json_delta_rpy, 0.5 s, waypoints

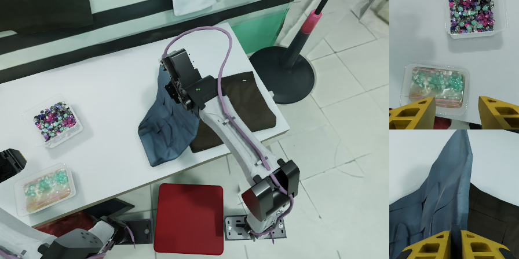R 440 2 236, 63 20 -75, 46 -88 15, 9. L 193 458 270, 43 24 -87, 50 -87 0, 38. Camera 55 -36 832, 36 0 -93, -4 -100 -1

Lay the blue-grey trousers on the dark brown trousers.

{"right": {"position": {"x": 1.2, "y": -147.3, "z": -1.3}, "rotation": {"roll": 1.8, "pitch": -5.3, "yaw": -18.6}, "grip": 0.00}, "left": {"position": {"x": -0.3, "y": -1.0, "z": -0.3}, "rotation": {"roll": -0.2, "pitch": -0.1, "yaw": -0.1}, "grip": 0.42}}
